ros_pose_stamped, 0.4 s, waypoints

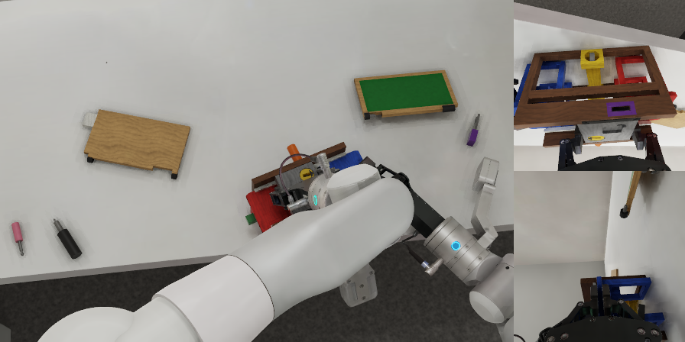R 592 -124 70, 80 60 -1, 0 -1 -100, 6. L 565 -19 97, 47 14 -87, -29 96 0, 58. Camera 193 89 1060, 38 -5 -92, -12 -99 0
right_pose: {position: {x: 0.5920, y: -0.1239, z: 0.0697}, orientation: {x: -0.635, y: 0.316, z: -0.317, w: 0.629}}
right_gripper: {position: 0.0056}
left_pose: {position: {x: 0.5646, y: -0.0195, z: 0.0966}, orientation: {x: -0.140, y: 0.957, z: 0.037, w: 0.252}}
left_gripper: {position: 0.0579}

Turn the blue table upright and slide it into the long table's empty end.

right_pose: {position: {x: 0.5893, y: -0.1148, z: 0.0697}, orientation: {x: -0.635, y: 0.318, z: -0.316, w: 0.630}}
right_gripper: {position: 0.0000}
left_pose: {position: {x: 0.5647, y: -0.0191, z: 0.0965}, orientation: {x: -0.138, y: 0.956, z: 0.043, w: 0.255}}
left_gripper: {position: 0.0164}
